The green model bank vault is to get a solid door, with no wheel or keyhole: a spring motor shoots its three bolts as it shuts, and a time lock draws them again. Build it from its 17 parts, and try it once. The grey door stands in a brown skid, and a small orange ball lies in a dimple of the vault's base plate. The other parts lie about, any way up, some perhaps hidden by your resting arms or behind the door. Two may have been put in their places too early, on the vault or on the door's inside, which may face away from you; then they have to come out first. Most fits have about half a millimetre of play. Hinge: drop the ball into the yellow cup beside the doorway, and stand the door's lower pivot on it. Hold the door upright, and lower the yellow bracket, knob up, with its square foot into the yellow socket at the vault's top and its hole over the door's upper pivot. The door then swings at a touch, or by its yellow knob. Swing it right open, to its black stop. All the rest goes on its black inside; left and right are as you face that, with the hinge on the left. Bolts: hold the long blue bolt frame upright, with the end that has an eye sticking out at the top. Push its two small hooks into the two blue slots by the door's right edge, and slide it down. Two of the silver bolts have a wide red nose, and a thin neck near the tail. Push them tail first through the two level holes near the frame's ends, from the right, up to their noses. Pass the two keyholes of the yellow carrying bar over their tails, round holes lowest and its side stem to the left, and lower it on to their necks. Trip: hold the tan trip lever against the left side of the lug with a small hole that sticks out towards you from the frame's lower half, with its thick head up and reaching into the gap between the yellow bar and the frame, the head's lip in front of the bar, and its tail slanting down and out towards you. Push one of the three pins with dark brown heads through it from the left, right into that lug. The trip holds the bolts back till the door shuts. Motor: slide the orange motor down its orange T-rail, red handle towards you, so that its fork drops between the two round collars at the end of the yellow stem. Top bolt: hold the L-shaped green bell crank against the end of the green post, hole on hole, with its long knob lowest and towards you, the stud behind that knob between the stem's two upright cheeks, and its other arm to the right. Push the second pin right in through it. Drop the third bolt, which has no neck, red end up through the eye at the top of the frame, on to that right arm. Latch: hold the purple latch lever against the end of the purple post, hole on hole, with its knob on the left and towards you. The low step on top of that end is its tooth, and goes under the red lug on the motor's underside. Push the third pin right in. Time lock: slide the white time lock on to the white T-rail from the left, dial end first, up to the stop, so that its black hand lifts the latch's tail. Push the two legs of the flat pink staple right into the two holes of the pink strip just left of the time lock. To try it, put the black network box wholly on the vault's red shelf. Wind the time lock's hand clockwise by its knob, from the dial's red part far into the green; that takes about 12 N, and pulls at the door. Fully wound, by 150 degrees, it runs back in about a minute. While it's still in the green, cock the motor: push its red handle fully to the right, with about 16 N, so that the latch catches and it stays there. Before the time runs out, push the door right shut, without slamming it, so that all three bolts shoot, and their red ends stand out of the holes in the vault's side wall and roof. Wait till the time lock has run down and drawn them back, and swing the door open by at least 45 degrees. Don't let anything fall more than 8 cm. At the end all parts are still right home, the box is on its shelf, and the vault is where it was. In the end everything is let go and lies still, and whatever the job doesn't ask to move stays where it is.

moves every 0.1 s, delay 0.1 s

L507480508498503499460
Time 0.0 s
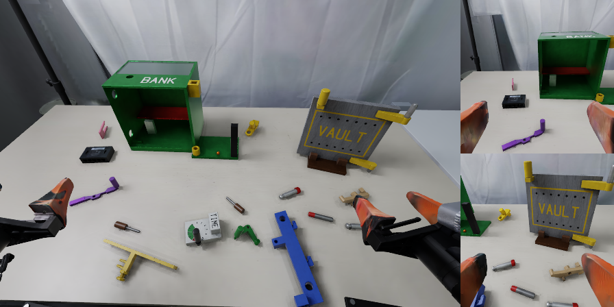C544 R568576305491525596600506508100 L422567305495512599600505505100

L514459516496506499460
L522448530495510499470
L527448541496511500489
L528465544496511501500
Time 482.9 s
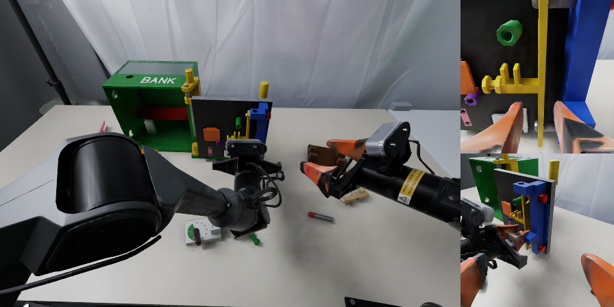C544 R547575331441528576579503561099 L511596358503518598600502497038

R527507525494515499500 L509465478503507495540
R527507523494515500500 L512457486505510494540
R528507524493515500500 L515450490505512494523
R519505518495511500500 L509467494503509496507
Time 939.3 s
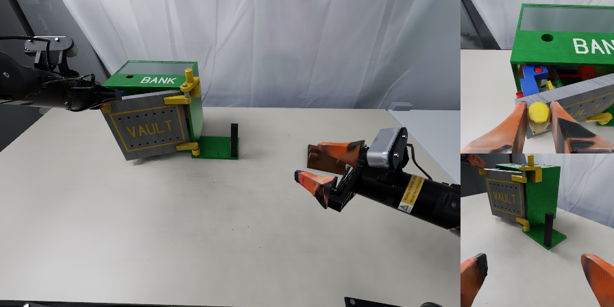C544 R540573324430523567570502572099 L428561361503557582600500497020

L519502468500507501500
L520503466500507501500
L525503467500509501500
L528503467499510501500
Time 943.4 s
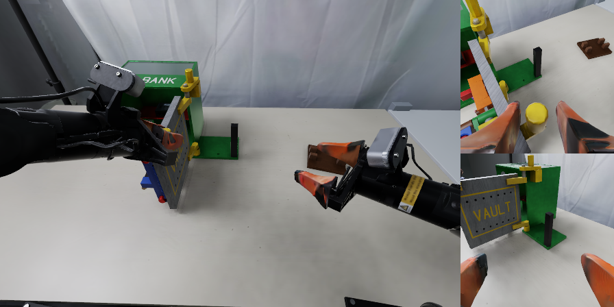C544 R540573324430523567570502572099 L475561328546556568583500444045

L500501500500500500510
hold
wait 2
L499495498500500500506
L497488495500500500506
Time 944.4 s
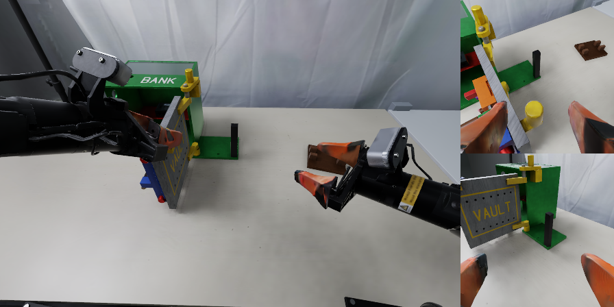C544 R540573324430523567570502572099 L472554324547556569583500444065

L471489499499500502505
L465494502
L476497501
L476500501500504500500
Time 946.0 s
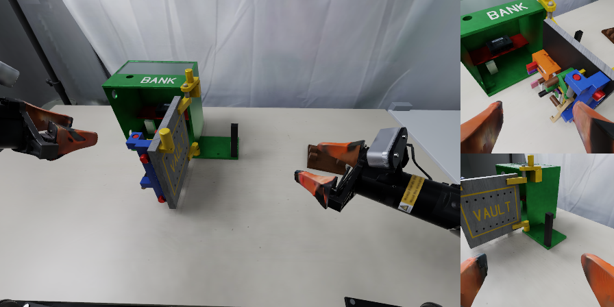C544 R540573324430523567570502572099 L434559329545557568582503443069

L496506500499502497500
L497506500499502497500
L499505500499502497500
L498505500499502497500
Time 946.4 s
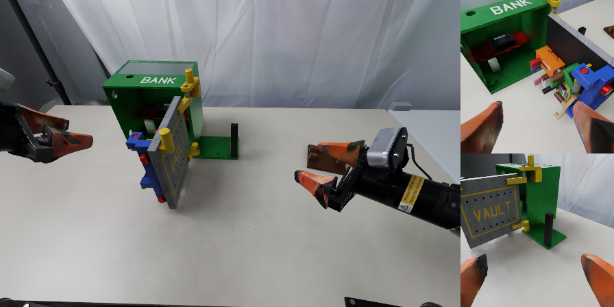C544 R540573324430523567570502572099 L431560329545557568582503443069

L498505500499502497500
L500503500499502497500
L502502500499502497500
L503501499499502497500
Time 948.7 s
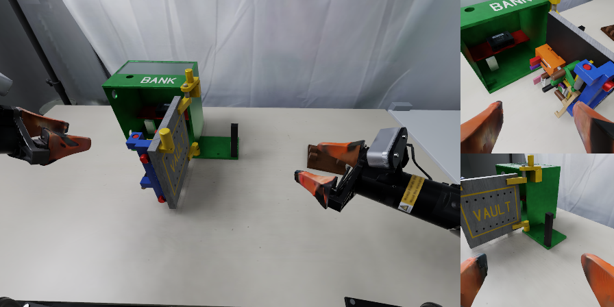C544 R540573324430523567570502572099 L430562329548557567581501441069

hold
hold
R501495514503502496461
R501490529506505492461
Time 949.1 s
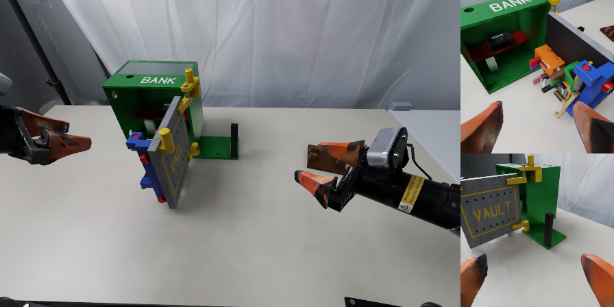C544 R540573325430523568570501571086 L430562329548557567581501441069

R502489534508506491474
R500486537508508491493
R497483537507509491500
R495481539507509491500
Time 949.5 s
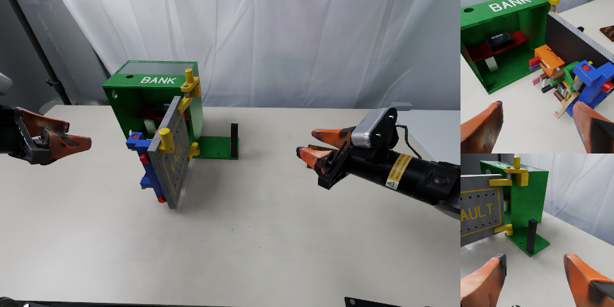C544 R540569335437524574574489567060 L430562329548556567581501441069

R486477541506510492500
R476473543504510492500
R468476533501508494500
R464481522497506496500
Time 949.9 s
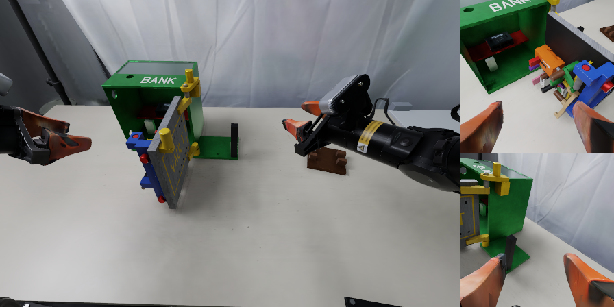C544 R534561349446524581578477558060 L430562329548557567581500441069

R463486513495504497500
R461490503493502498500
R460493496492499499500
R459496491491498499500
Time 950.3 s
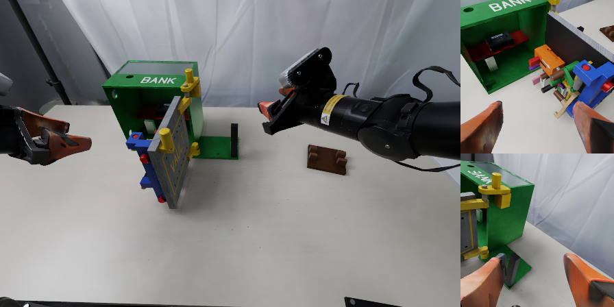C544 R520556353450531581579477557060 L430562329549557567581500441069

R460497486490496500500
R460498482490495499500
R461499480490494500500
R462499477490493499500
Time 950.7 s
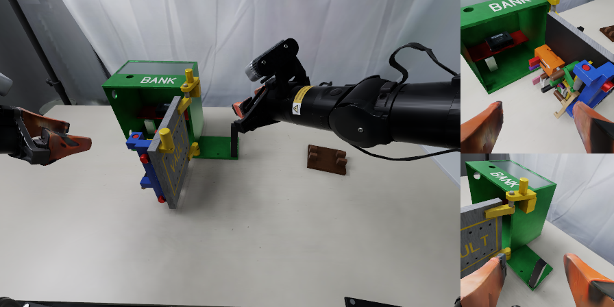C544 R508555349447539576576482562060 L430562329549557567581500441069

R463500474490493500500
R464500472490492500500
R465499470491491499500
R466499467491490499500
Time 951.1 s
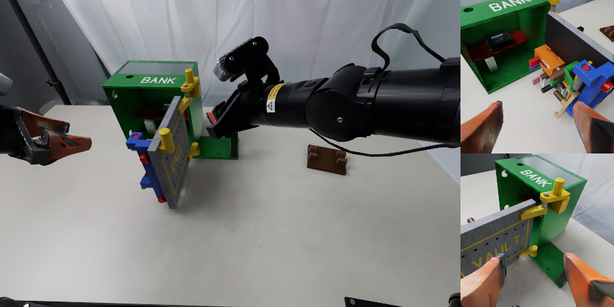C544 R495555339441548565570490571060 L430562329549557567581500441069

R467499467491490499500
R468500466492490499500
R467501466492490499500
R470502469493490499500
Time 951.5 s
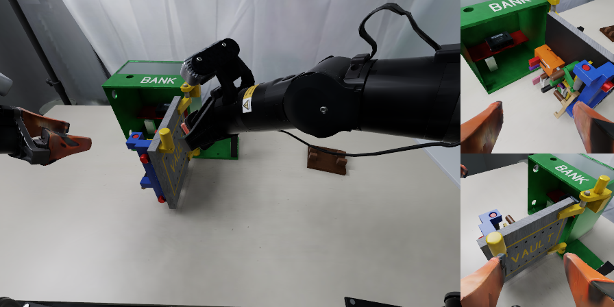C544 R486555330436554555563496578060 L430562329549557567581500441069

R480501479495493499500
R483504493498496500500
R485507503
R484508506
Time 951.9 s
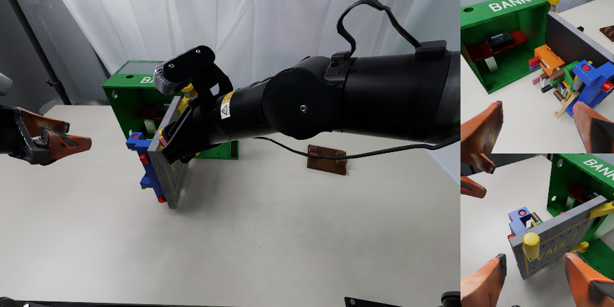C544 R479557324433557547558500582060 L430562329549557567581500441069

R486504505
R488501505
R489499504
R489499504
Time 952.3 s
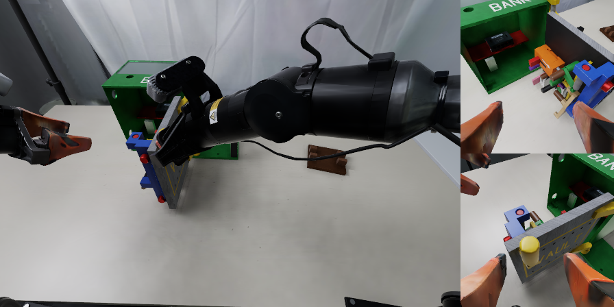C544 R475561327434558547558500582060 L430562329549557567581500441069

R491498502
R491498502
R491498502
R490499503
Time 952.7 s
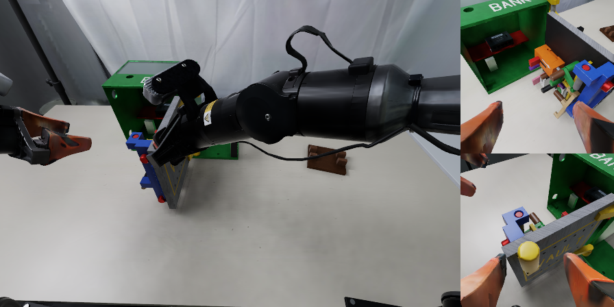C544 R474563328434558547558500582060 L430562329549557567581500441069

R492498502
R494496500
R495494499
R496493499
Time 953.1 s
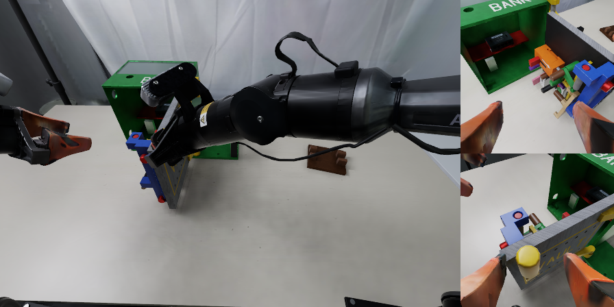C544 R472564329434558547558500582060 L430562329549557567581500441069

R496494499
R496495499
R496495498
R496495498
R496494499
R497495499
R497495499
R496495498
R496495498
R496495498
R496493497501499501495
R495492495501498502495
R495493495501498502490
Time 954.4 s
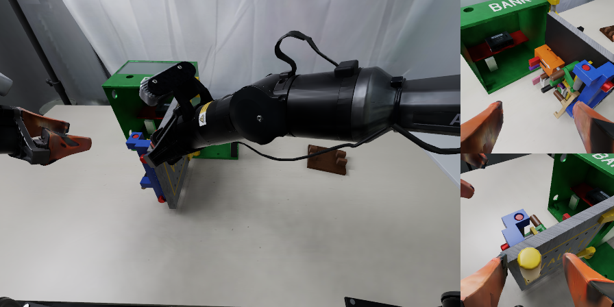C544 R472563329433558547558500582056 L430562329549557567581500441069

R496494496501498501490
R497494496501499501490
R497495497501499501490
R497495497501499501490
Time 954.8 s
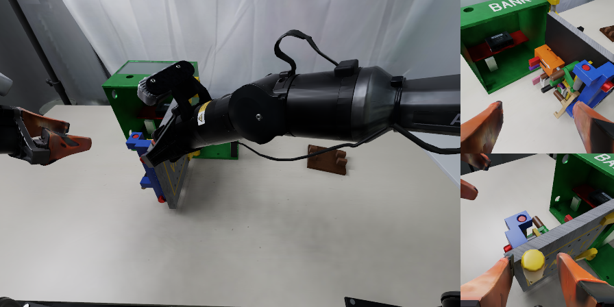C544 R471563328433558546557501582041 L430562329549557567581500441069

R498495498501499501490
R498495498501499501493
R498494497
R497495497
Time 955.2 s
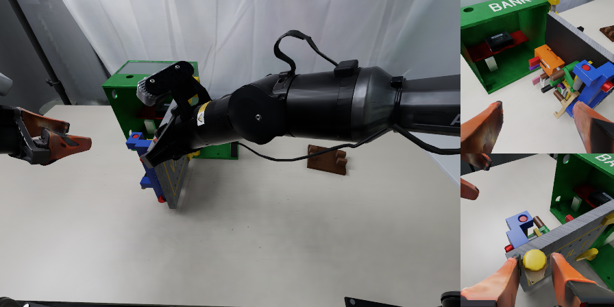C544 R471563328432558546557501582031 L430562329549557567581500441069

R498495497
R498495497
R498495497501499501495
R498495497501499501495
R498495497501499501490
R498495497501499501490
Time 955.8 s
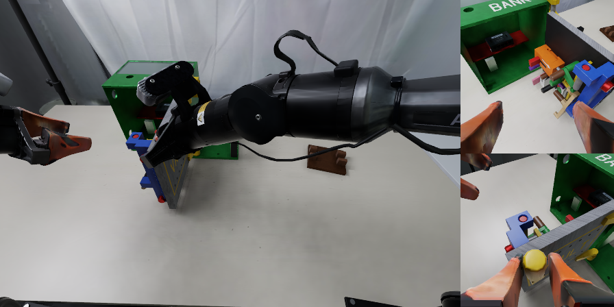C544 R471563328432558546557501582024 L430562329549557567581500441069

R498495497501499501490
R498495498501499500490
R499495499501500500495
R499495500501500501495
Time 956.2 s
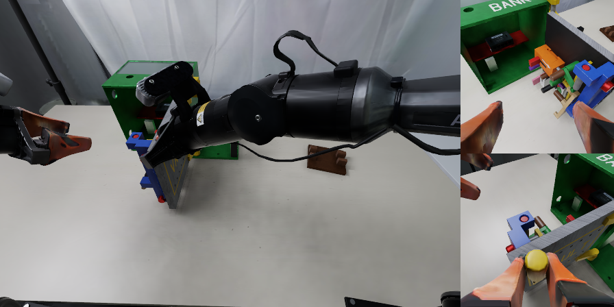C544 R471563328432558546557501582020 L430562329549557567581500441069

R503496501501500501495
R507496502501501501505
R513496501501502500500
R519497501
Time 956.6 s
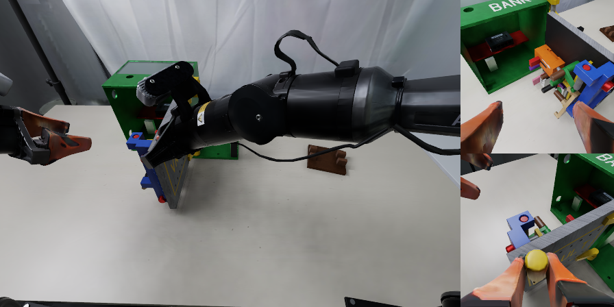C544 R472563328432558546557501582020 L430562329549557567581500441069

R527497503501504501500
R533498505501506501500
R539498509501508501500
R543498512501509501500
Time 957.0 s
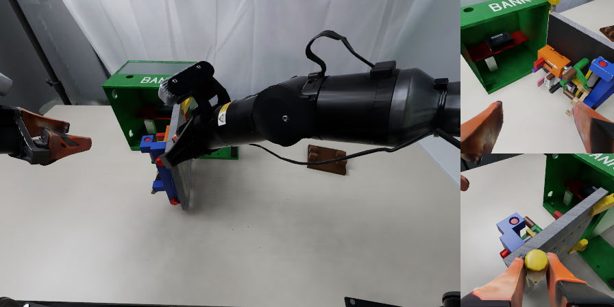C544 R482563329435558549561501579020 L430562329549557567581500441069

R535498511501508500500
R534498515501509500500
R536497519501510501500
R538498521501510501500
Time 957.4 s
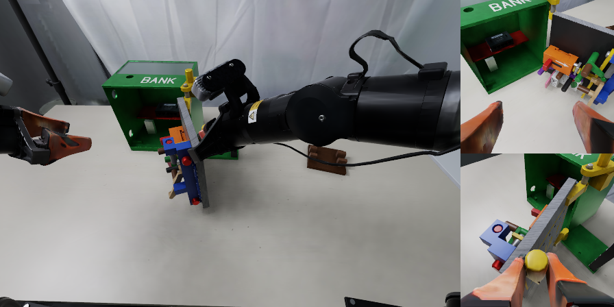C544 R493563332440558555568501574020 L430562329549557567581500441069

R539498526501512501500
R539497529501513501500
R535497529501512501500
R534497533501512501500
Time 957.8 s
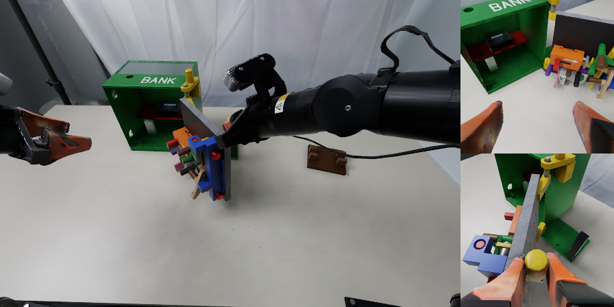C544 R505563340447558562576501565020 L430562329549557567581500441069

R532497535502512501500
R527496534502511501500
R524496537502511501500
R523496541502511501500
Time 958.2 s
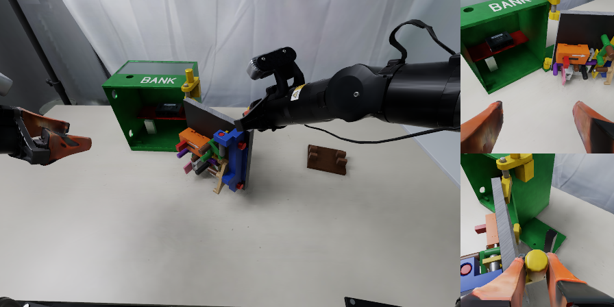C544 R513563349454558567583501556020 L430562329549557567581500441069

R518496534502509501500
R515495534502508501500
R513495534501507501500
R510496527501505500500
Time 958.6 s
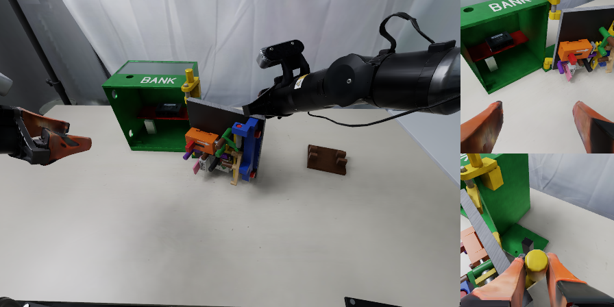C544 R519563361461558572588501547020 L430562329549557567581500441069

R507496525501504500500
R506495524501504501500
R505496519502503501500
R504496517502503501500
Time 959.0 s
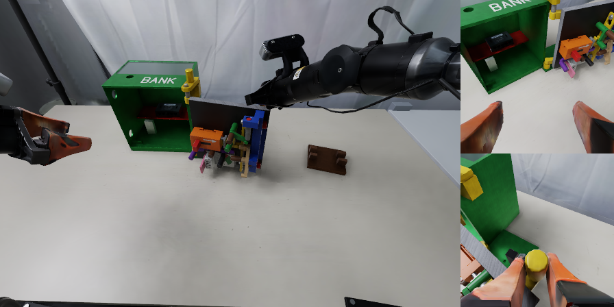C544 R521563367464558573590501544020 L430562329549557567581500441069

R503496517
R503495515
R502496514501502500500
R502496512
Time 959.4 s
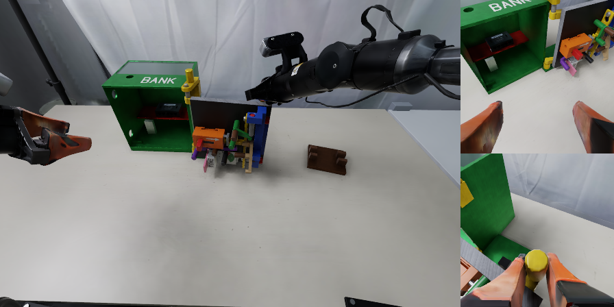C544 R522563371465558574591501542020 L430562329549557567581500441069

R502496511
R502496510501502500500
R502496510
R501496509
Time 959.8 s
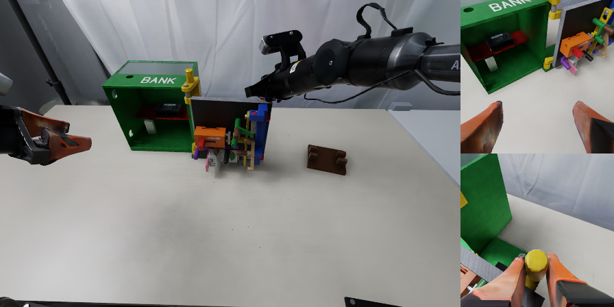C544 R522563374466558574591501541020 L430562329549557567581500441069

R501496508
R501496507
R501496506
R501496505
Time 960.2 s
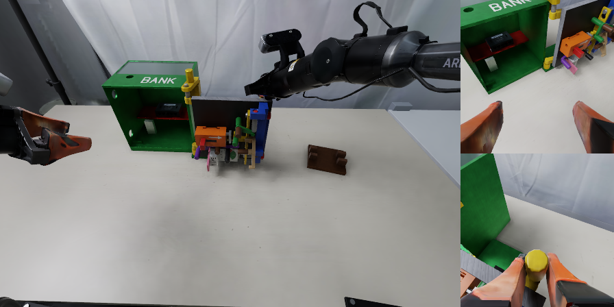C544 R522563376467558574591501541020 L430562329549557567581500441069

R501496505
R501496505
R501496505
R501496505
R501496504
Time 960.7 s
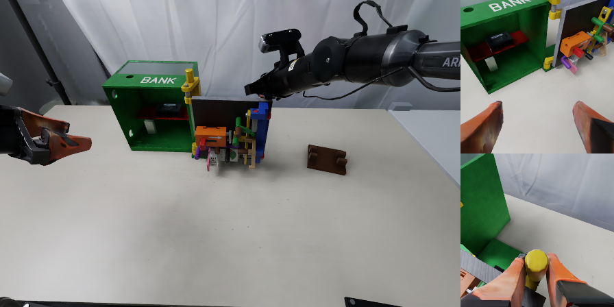C544 R522563376467559574591501541020 L430562329549557567581500441069

R501496504
R501496504
R501496504
R501496504
R501496504
R501496504
R501496504
R501497503502501501520
R500497503501500501520
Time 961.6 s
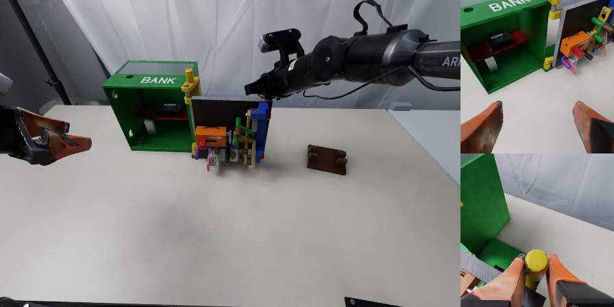C544 R522562376466558574591501541027 L430562329549557567581500441069

R501499501500500501532
R502505498498500500522
R502507496498500499511
R502507496
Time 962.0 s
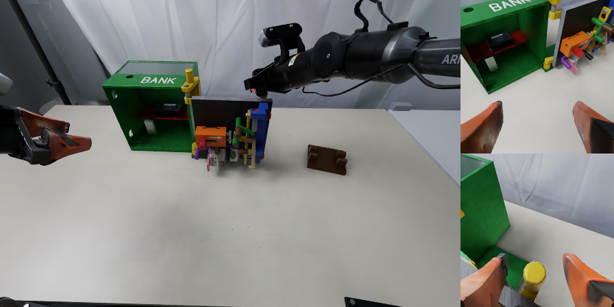C544 R521560378466556576591501541059 L430562329549557567581500441069

R502507496
R502508496
R502508496
R502508496
R502508496497500499500
R502508496497500499500
R502507496
R501508496
R501508496
R502507496
R502507496
R501508496
R502508496
R502507496
R502508496
R501508496
R508495478
R515484459497500499500
R501489455498497502460
R483498461499495505460
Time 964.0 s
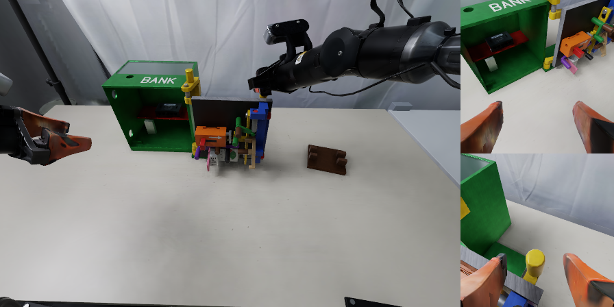C544 R524555370466555576591501540046 L430562329549557567581500441069

R469510468499493507460
R471511475499494505473
R470509480501495506488
R466508481502496508500
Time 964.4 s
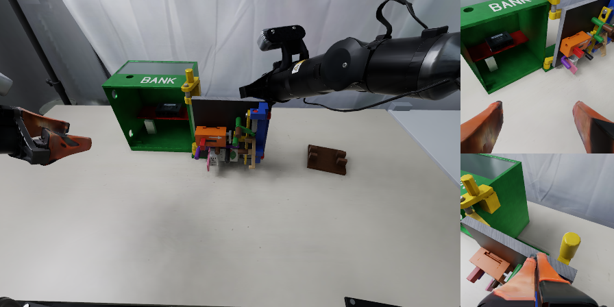C544 R516558363458553574589506546000 L430562329549557567581500441069

R461510481503496510500
R470510484501497508500
R471515486501499508500
R469520487501501508500
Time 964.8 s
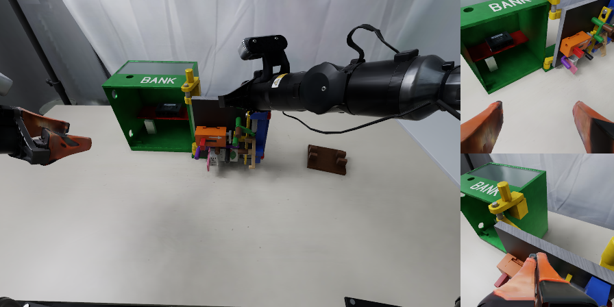C544 R504558359450543575586513550000 L430562329549557567581500441069

R464524486501503509500
R474520488500502506500
R480526488500505504500
R481532487501508503500
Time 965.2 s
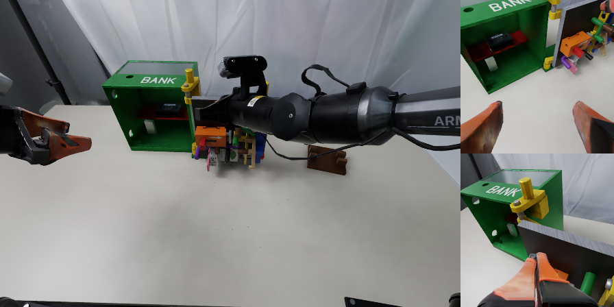C544 R494563356448537577585519548000 L430562329549557567581500441069

R479539486501510502500
R486532488500508501500
R493534487500509498500
R498538486500511496500
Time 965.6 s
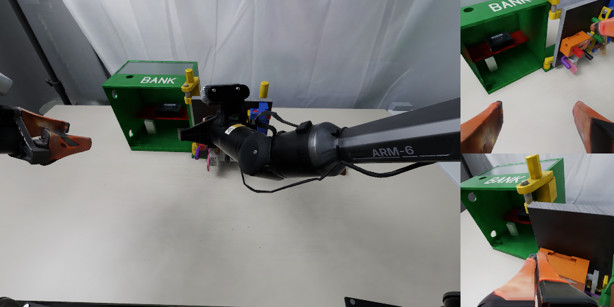C544 R487572352456533583589522539000 L430562329549557567581500441069

R499546483500513494500
R500537485499509494500
R505536484500509492500
R510538483501511491500
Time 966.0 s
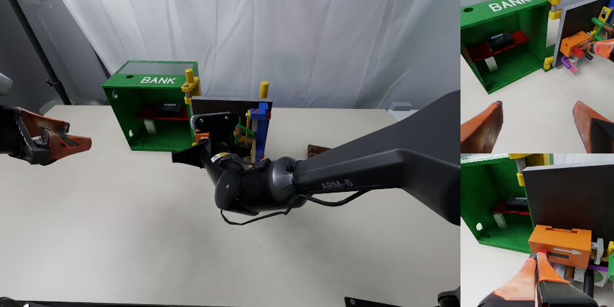C544 R486583349467533588594517529000 L430562329549557567581500441069

R512541482501512490500
R509530486500508492500
R510526492500506492500
R511523497501506492500
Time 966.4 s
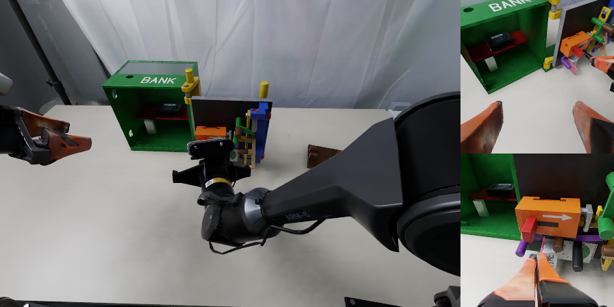C544 R488593345480533592598509518000 L430562329549557567581500441069

R510521498501506492500
R507514502500504495500
R504507505500501497500
R502503507
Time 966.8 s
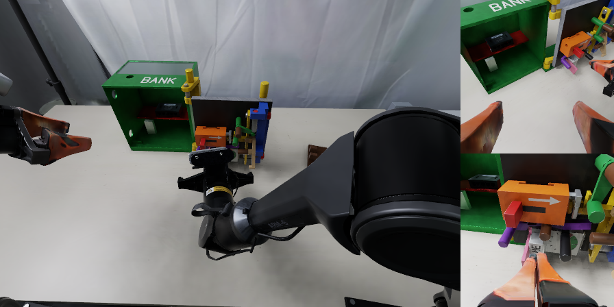C544 R491598345488533594599502512000 L430562329549557567581500441069

R503502508
R502503506
R500504505
R499504505
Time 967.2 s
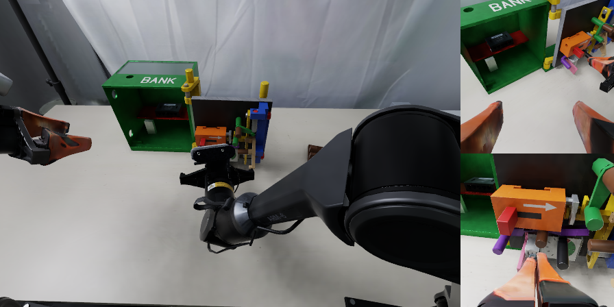C544 R492597348489532594599502511000 L430562329549557567581500441069

R499504506
R499505505
R499506502498499499500
R499506500498498499500
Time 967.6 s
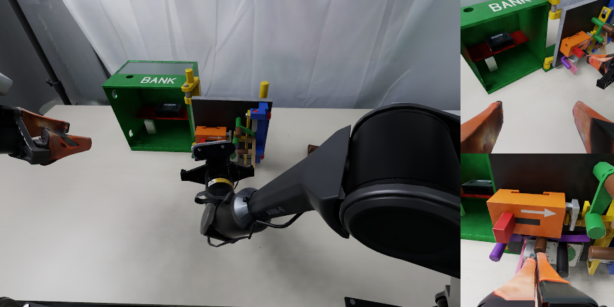C544 R492597351489531594599502510000 L430562329549557567581500441069

R499505498498498498500
R499505498498498498500
R499506498497498498500
R499505498497499499500
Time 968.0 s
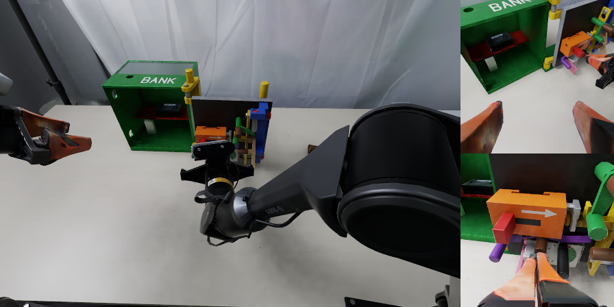C544 R492597351489531594599502511000 L430562329549557567581500441069

R499505498
R500505498
R501505498
R500505498
